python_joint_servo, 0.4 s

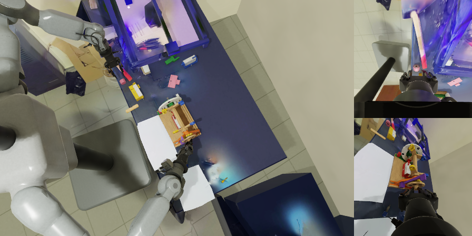R joints 6 27 -67 92 8 3 -15, 594 -157 136, 56 57 -61, 70 8 71, 19. L joints -27 -9 94 -93 151 2 -47, 358 360 61, 7 -43 -90, 99 15 1, 43. Camera 461 -308 1344, 9 23 -97, 93 -36 0
right.servo_j([0.101, 0.475, -1.163, 1.613, 0.146, 0.056, -0.259])
right.gripper.move(0.019)
left.servo_j([-0.465, -0.151, 1.647, -1.615, 2.641, 0.040, -0.826])
left.gripper.move(0.043)

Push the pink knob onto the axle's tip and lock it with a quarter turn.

right.gripper.move(0.000)
left.servo_j([-0.449, -0.164, 1.654, -1.603, 2.636, 0.047, -0.803])
